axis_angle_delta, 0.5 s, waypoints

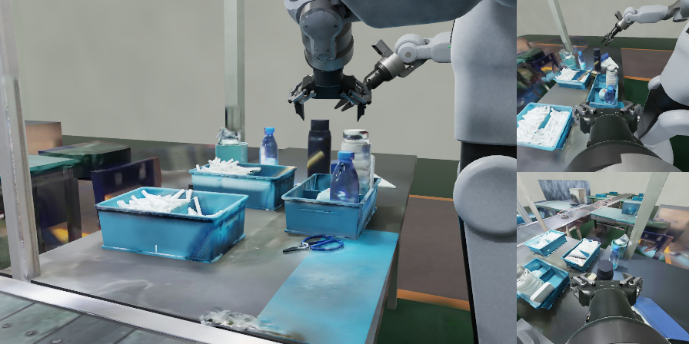R 444 -447 253, 69 35 -64, 45 -89 0, 102. L 299 148 274, 17 -75 -64, -98 -21 -1, 100. Camera 52 1022 352, 41 -89 -20, -91 -41 0

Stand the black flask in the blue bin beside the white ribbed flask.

right position: 1.3 0.5 -1.2; rotation: -0.18 -0.36 -0.91 0.4; gripper: 9.5
left position: 0.1 0.1 0.0; rotation: 0.27 0.44 -0.86 0.4; gripper: 10.0
